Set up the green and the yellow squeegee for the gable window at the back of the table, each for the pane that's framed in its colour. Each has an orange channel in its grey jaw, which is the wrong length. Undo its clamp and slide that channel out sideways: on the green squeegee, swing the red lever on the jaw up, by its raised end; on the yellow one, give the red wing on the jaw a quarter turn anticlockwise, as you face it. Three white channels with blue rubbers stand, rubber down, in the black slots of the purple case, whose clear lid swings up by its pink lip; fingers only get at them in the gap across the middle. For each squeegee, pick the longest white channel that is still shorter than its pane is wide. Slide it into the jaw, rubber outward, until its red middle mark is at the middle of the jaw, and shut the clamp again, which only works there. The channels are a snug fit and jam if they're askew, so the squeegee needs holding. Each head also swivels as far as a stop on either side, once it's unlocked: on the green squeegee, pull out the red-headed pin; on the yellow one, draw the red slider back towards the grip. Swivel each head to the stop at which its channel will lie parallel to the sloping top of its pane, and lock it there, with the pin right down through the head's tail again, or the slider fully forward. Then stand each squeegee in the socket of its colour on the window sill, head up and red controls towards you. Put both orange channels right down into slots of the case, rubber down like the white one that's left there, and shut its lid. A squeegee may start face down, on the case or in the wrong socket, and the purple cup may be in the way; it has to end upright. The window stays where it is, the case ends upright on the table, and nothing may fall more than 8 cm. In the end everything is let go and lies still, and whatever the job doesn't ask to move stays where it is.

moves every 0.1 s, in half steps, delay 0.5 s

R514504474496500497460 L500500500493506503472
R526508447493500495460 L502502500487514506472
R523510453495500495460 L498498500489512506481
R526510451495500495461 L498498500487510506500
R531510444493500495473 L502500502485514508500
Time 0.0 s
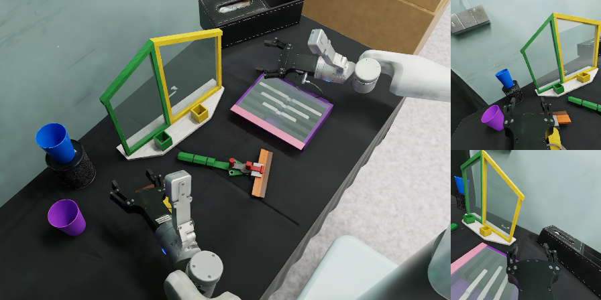C559 R526683434407509535531470590070e661658380 L453682345441512580578533552071e538654231

R535512430491500493489 L500498502483516508500
R525510453493500495500 L498498500489512506500
R526508451493500495500 L498498500489512506500
R533510444493500493500 L502502500485514508500
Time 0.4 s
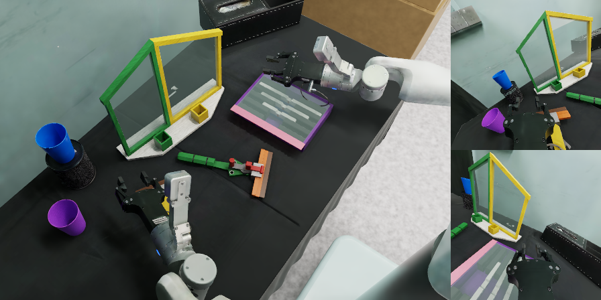C559 R530684425408513536531472591011e667658378 L453683345448517584581540543044e535651230

R535512430491500495500 L498498500482514509500
R526512451493500495500 L498498500487510506500
R524512449493500495500 L498498500487512504500
R529510442493500495500 L500502500485516506500
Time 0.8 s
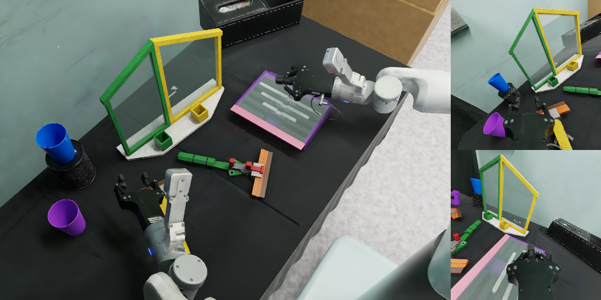C559 R536686415408519535530476592000e674657374 L454683345456523587583547530044e532648229

R533514428491498493500 L496498499484516510500
R526512451493500493500 L496498499489510506500
R524512451493500495500 L498498500489510506500
R527514441491500495500 L500502500485514508500
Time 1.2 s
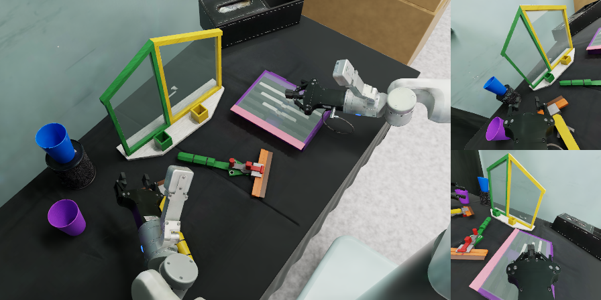C559 R541687404409524535530479593000e680655371 L454683345463530588583553517043e528645228

R533518428489498494500 L498498502483516508500
R524512449492500497500 L498496502489510506500
R520520450492500497500 L498496502489510506500
R521528440488500498500 L504502501485516506500
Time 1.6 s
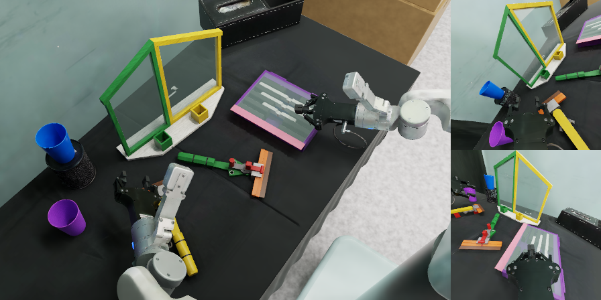C559 R546689393410529534530483594000e685654367 L454683345470537588581558503043e525641229

R525534431486498498500 L500498502483518508500
R517522452490500499500 L496496501489510506500
R502536470490500502500 L501498504487514508500
R490554474487498508500 L507504505478522511500
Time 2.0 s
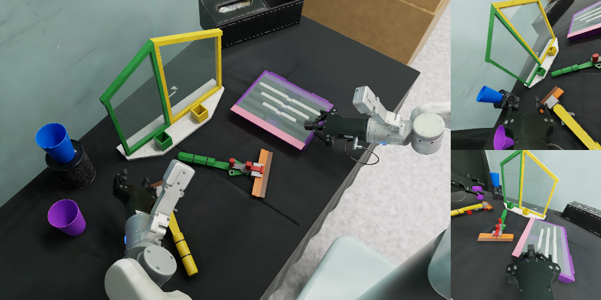C559 R551692382411533532529488595000e689653363 L455684345476545586578561490043e521639230

R492550483491498505500 L501496506485514508500
R497522495 L504494511485516508500
L513506508476524511500
L514500516476526515500
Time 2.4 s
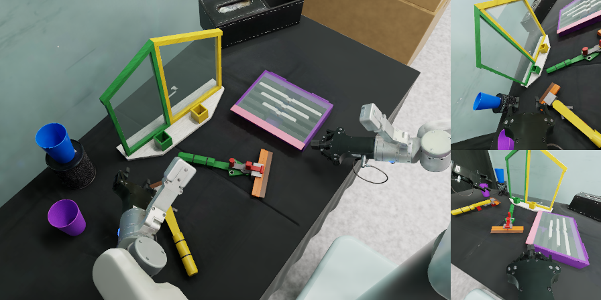C559 R554697372411535528529496596000e690653359 L456684346483553583573563474043e518636233

L515500518476526515500
L521502521474528512500
L521502521474526512500
L522502526474526512500
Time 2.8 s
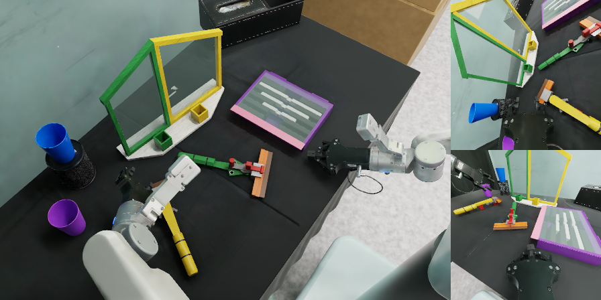C559 R553704371410534527528500596000e689655358 L458685346491565576564562455043e515633237

L526506526474528512500
L530506529476528513500
L532508529476526513500
L536508532474526512500
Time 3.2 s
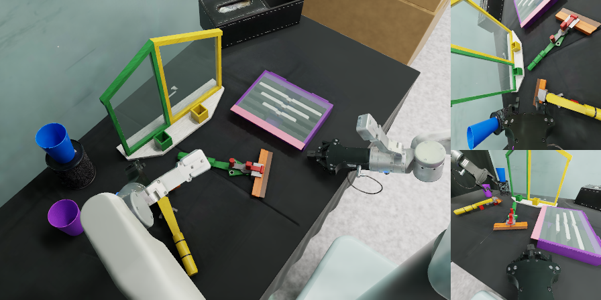C559 R553704370410534526528500596000e689655358 L462687349498578563548556432043e511629245

L539508534474528512500
L541508538474528512500e494468568
L541512537474528512500e498464570
L539510534474528514500
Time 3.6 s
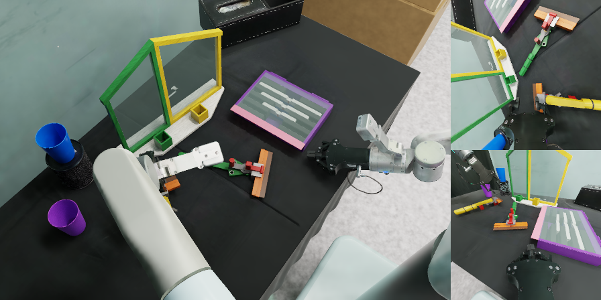C559 R553704370410534526528500596000e689655358 L467689353501588547528545415043e508626256

L538510532476526515500
L525506524485516508500
L521504519487514506500e507472546
L518506515485514508500e507468546
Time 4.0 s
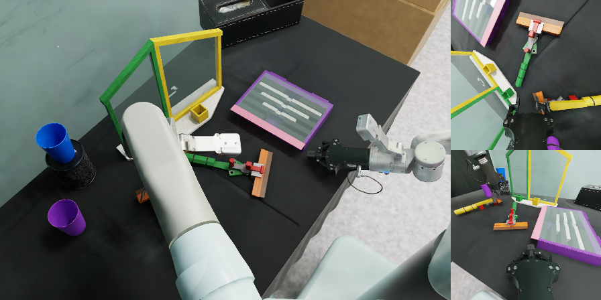C559 R553704370410534526528500596000e689655358 L476692360501596529507529404043e508622269

L517502519484516510500
L516502515489512506500
L509502509495506503500
L507502507495506503500e505478521
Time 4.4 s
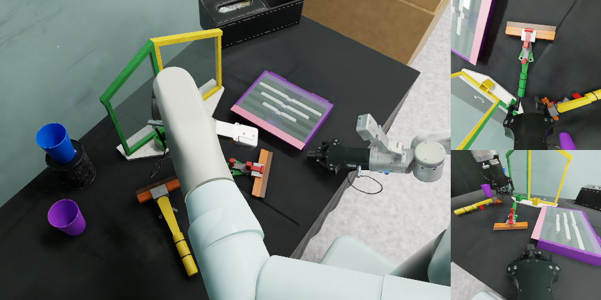C559 R553704370410534526528500596000e689655358 L482694364498599516493516401043e510618281

L507502507493506503500e506474527
L505500509491508507500
L507502509491508505500
L511504508491508505500
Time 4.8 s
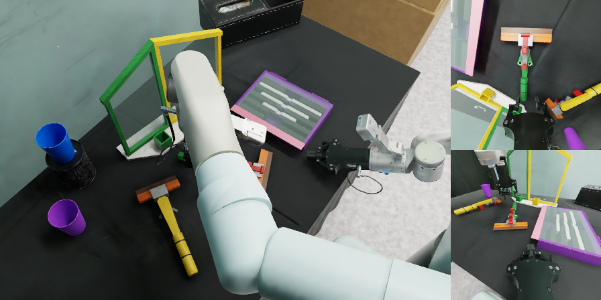C559 R553704370410534526528500596000e689655358 L485695367495599509484508402043e512614288

L505500505495504503500
L502500502e501486506
L498498500e499486504
L494498499
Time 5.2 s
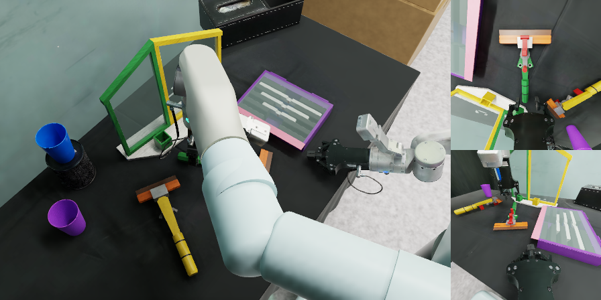C559 R553704370410534526528500596000e689655358 L487696368493600504479502402043e514612292

hold
hold
hold
hold
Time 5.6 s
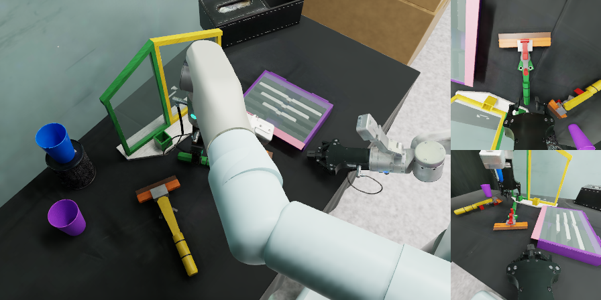C559 R553704370410534526528500596000e689655358 L488696369492600502477500403043e515611295

R489504508498500500500 L499520504
R475508517 L501538506
R472504522498500498500 L502548502
R475500520 L500546500500500500500
R484482514 L498542500
R495470507 L498538498
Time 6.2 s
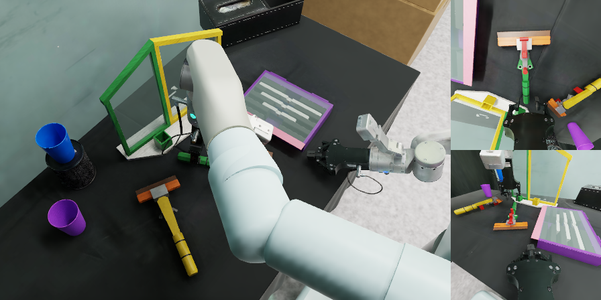C559 R552704370410534526528501596000e688655358 L487697370491600502478500403043e516611296

R502446510 L500522498500500500460
R508430515500498502500 L500510498500500500460
R508434517 L500502500500500500470
R516442527502490500500 L498502498500500500480
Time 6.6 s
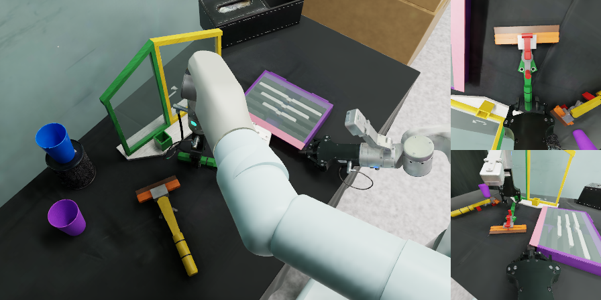C559 R548704374410536525527501596000e685657359 L487705370491600503478501403043e519614299

R525442534502484500500 L500502498500500500480e498490502
R531438547504484501500 L500502498500500500480e498490502
R520464529502492500500
R523472536504494501500
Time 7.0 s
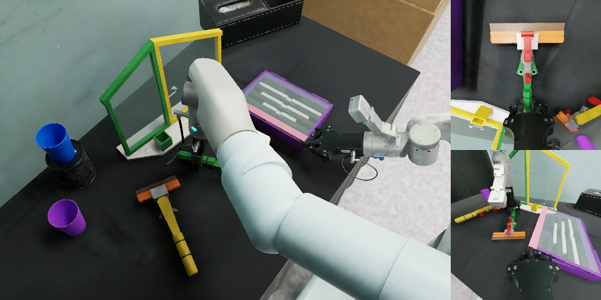C559 R548693375409535524526502596000e688653363 L487708370491600503478501403022e520616300

R532470543500490500500
R540464559504490499500
R527478538504494499500
R527482536
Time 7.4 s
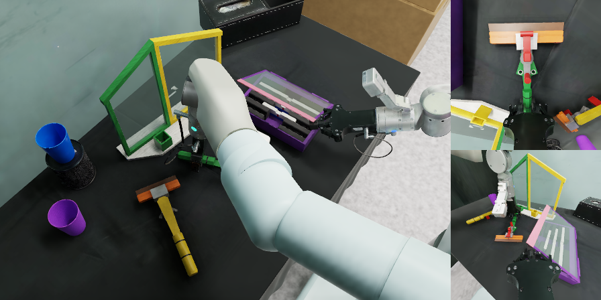C559 R553683382408535515517501599000e694644371 L487708370491600503477501403022e520615300

R536478546
R542472559
R527486536
R527486536
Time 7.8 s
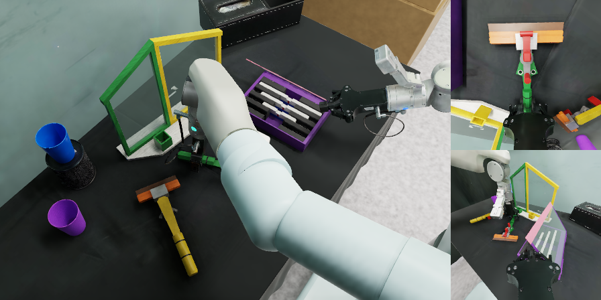C559 R558678390407535509510501599000e698634377 L487708370491600503478501403022e520615300

R536478546
R541472561
R527484538
R530494541
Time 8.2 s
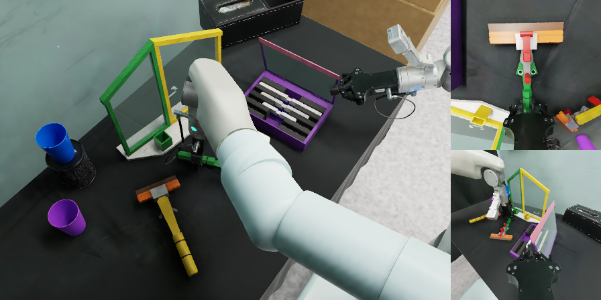C559 R564673398407534509510501599000e702626378 L487708370491600503478501403022e520615300

R539494550
R546494568
R528496543
R527502538
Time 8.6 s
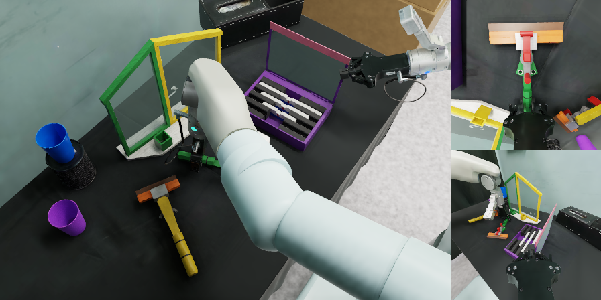C559 R570668406406534509510501600000e705622376 L487708370491600503478501403022e520615300

R531504539
R527504538
R513502518
R508500503 Le501490504
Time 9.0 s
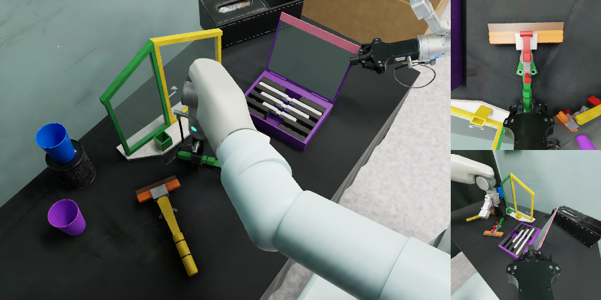C559 R577667416407535509510501599000e707621374 L487708370491600503478501403022e520615300

R512496488 Le501490504
R514492476
R512494474
R511496477
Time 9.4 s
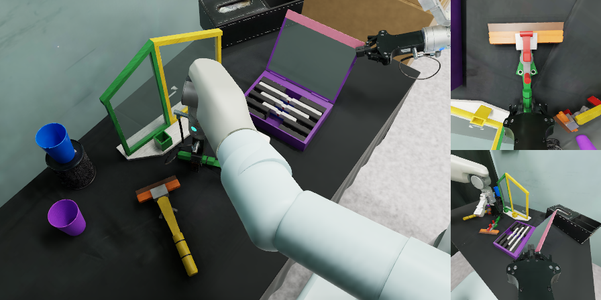C559 R581667421407535509510501600000e708621372 L487708370491600503478501403022e520615300

R511498481
R509498483
R508498485
R508498485
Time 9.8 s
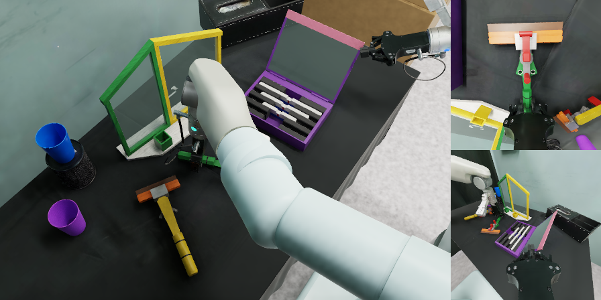C559 R583666418407534509510501599000e709621369 L487708370491600503478501403022e520614301

R508498487
R508500489
R505500495
R501500496
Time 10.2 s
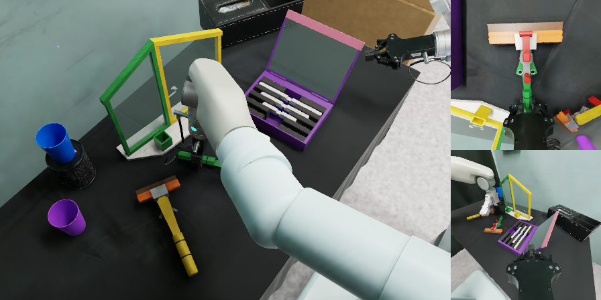C559 R585665415407534509510501599000e711621365 L487708370491600503478501403022e520614301

hold
hold
hold
hold
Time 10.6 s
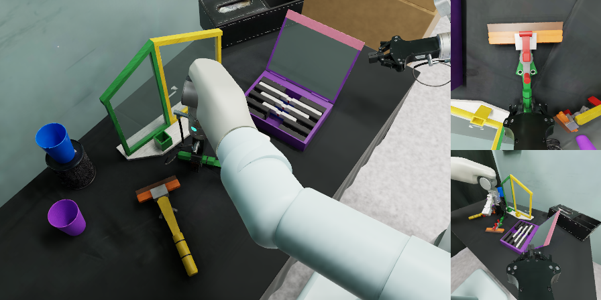C559 R587665413407535509510501599000e712621363 L487708370491600503478501403022e520614301

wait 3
L500476500
L500452500
L497428508507504507490
L500418512514510512490
L506424511522516517490
L508432511525518522490
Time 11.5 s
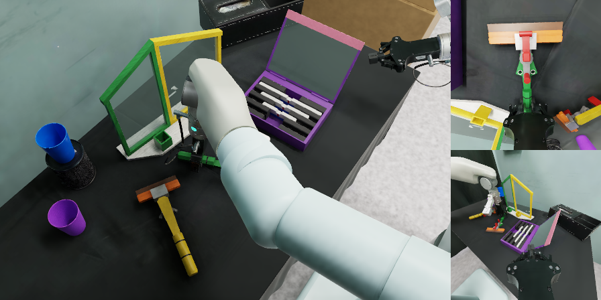C559 R586665413407535509510501599000e712621363 L488708369492600502478500403022e519612299

L511444508525520522490
L513450508525522522490
L513454506525520522490e480464446
L515454506525520520490
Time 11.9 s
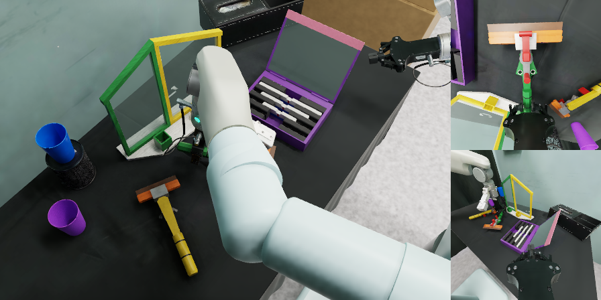C559 R586665413407535509510501599000e712621363 L488694371484598511472506404022e512605291

L513454506525520522490
L511456506525520522490
R476500484500500502500 L515458506525520522490
R450500468499498506500 L513456506525520522490
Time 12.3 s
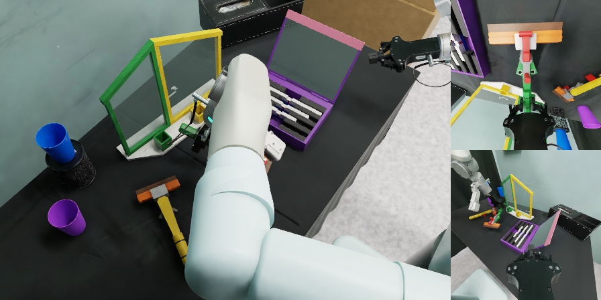C559 R586665413407535509510501599000e712621363 L490684373471590532457517412022e505598278

R436498454501494508500 L514464504520516517490
R434494456501496508500 L510470501516512515490
R434494454501496508500 L510470503516514515490
R458494469501496504500 L506482501511508508490
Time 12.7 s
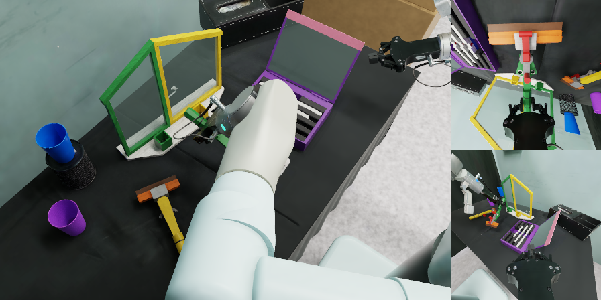C559 R585665412407535510512501599000e711621364 L492675375463576552440524423022e503594270

R458494471501496506500 L504484501511506508490
R446496468501496508500 L507474505514510512490
R434494458501494508500 L510474501514514512490
R459492478501496506500 L504486499509508507490
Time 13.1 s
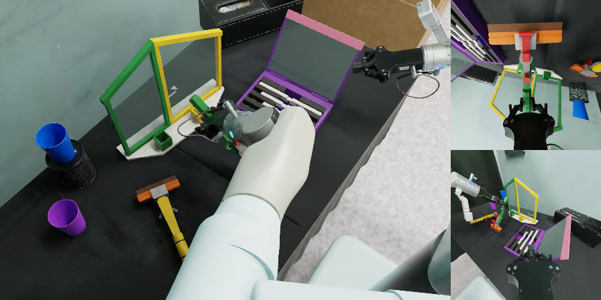C559 R573665404405530509510502600000e708624369 L495668377461563567429525434022e502593264

R459492478501496506500 L502484500511506508490
R446498472503496509500 L507474505514510512490
R433496464500496510500 L510474503514512512490
R457494479499498506500 L504486501509508507490
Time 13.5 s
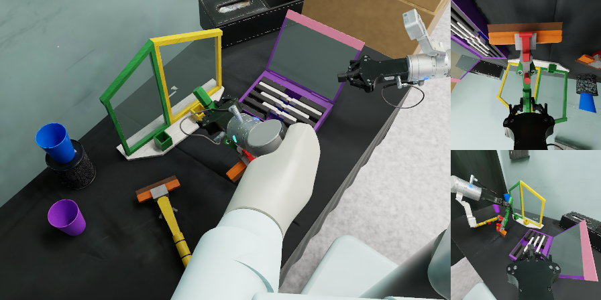C559 R563665397404526507508502600000e703629375 L496664378461554575422525442022e502593261

R455490479501498508500 L504486501511508508490
R443496473502496510500 L506478503514510512490
R432496466500496512500 L508476501514512514490
R457494479499498506500 L506486499509508507490
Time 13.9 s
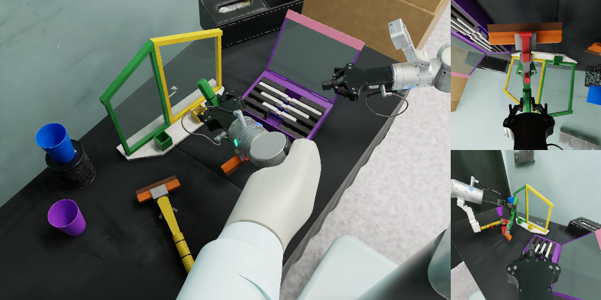C559 R553665392403522505505501600000e697636378 L497659379462543582417523450022e501593258

R457494479499498506500 L504486501509508507490e500510488
R443496473500496510500 L508476503514510512490
R433496464500496512500 L506472503516510513490
R457494477501498508500 L502486500509508507490
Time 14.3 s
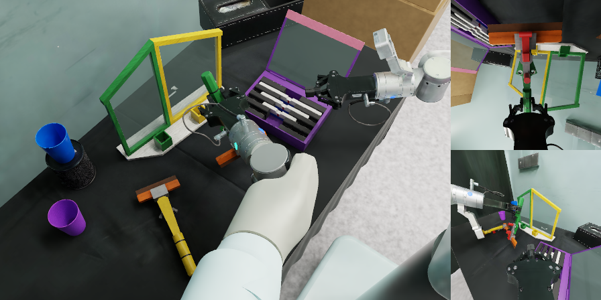C559 R543665386401516503503501600000e689645377 L499655380465532588411520458022e501594256

R457494479501496508500 L500486500509508507490
R445496474501496508500 L504478503514510512490
R440496467499496510500 L506478503514510512490
R455494477499498508500 L502488500509506507490
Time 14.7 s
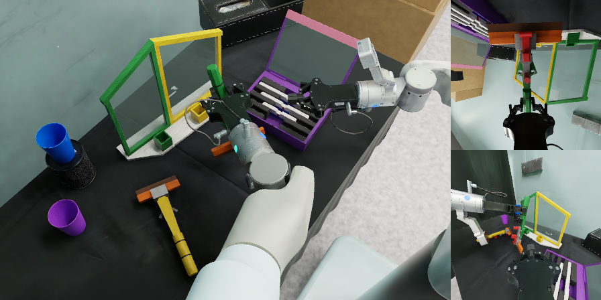C559 R533664381401511501501501600000e680653375 L500650380470521593407516466022e501596254

R464498482501498506500 L502484502509508507490
R468496485501498506500 L504480503511510510490
R470498485 L502482502511506510490
R474496486501498504500 L500488500509506507490
